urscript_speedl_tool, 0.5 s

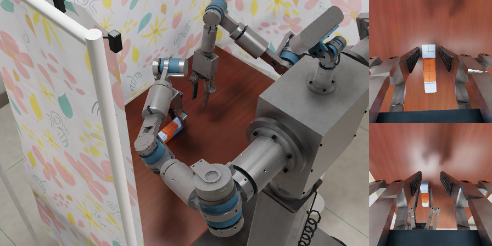R 57 1360 1246, -9 99 -10, 75 0 -66, 45. L -24 1416 1194, 17 96 20, 75 0 -66, 46. Camera 1463, 0 77 64, 100 0 0

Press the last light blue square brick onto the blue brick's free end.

speedl(in_tool([0.000, 0.000, 0.000, 0.00, 0.00, 0.00]), a=5) # right
rq_move(127) # right
speedl(in_tool([-0.082, 0.076, -0.120, 0.00, -0.09, -0.01]), a=5) # left
rq_move(127) # left
